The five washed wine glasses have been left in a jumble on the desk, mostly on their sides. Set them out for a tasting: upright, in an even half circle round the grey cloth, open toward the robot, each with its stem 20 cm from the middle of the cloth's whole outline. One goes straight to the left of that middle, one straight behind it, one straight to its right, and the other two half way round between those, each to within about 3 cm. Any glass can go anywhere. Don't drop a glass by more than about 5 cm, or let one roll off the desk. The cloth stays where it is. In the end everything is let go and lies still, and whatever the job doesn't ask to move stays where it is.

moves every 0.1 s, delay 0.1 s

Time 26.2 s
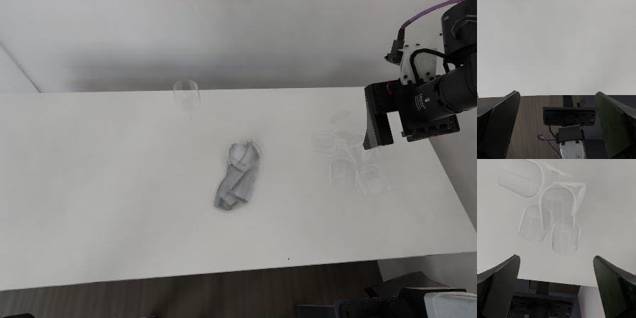C561 R574604319492593537598500521087 L406570302498589546600499506087

R501499496
R501499497
R501499497
R501499497
R501500497
R501500497
R501500497
R501500496
R501503507507498501500
R500506519515497501500
R499521523515497501500
R498529523514497501500
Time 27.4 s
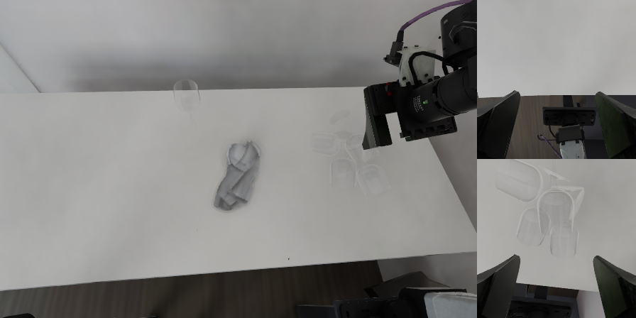C561 R574607320491592539598500522087 L406570302498589546600499506087

R498529524512498501500
R498530518509499501500
R497530514506501501500
R497528508503501501500
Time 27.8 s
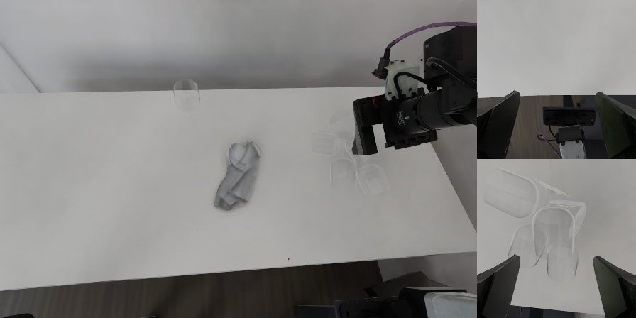C561 R574617323491589545597498523087 L406570302498589546600499506087

R497525502500501501500
R497520499499501501500
R497518496498501501500
R497518494497501501500
